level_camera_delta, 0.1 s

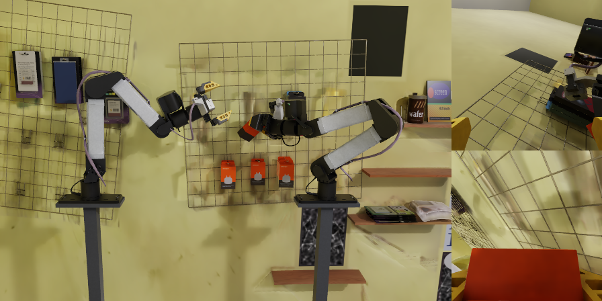R 118 244 1574, -72 7 69, 64 43 63, 55. L -10 137 1482, 90 -40 14, 43 88 -21, 94. Camera 667, 0 21 98, 100 -1 0

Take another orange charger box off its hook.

R475467476510467509490 L500500500500500500501
